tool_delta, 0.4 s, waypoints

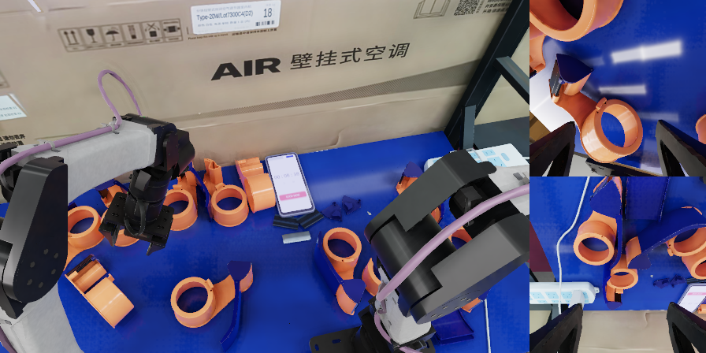R 360 526 286, -9 95 29, -97 -2 -24, 62. L -240 637 326, -37 90 -21, 93 36 -11, 58. Camera 733, 0 80 60, 100 0 0

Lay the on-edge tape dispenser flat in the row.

R500500500500500500501 L504497505502499503501
